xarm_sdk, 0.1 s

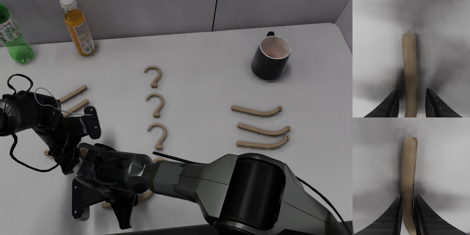R 188 75 21, -1 -8 -100, 99 10 -2, 12. L 309 211 16, 1 0 -100, -97 -24 -1, 27. Camera 6 -18 714, 49 -4 -87, -7 -100 0
right.set_servo_cartesian([188.0, 75.1, 20.9, -179.0, 4.8, 95.8])
right.set_gripper_position(99)
left.set_servo_cartesian([309.5, 211.5, 15.5, -179.7, -0.1, -76.0])
left.set_gripper_position(227)

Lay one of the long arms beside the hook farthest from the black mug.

right.set_servo_cartesian([186.5, 75.5, 20.7, -178.9, 4.9, 95.9])
right.set_gripper_position(0)
left.set_servo_cartesian([308.7, 213.3, 13.3, -179.9, 0.3, -76.3])
left.set_gripper_position(224)
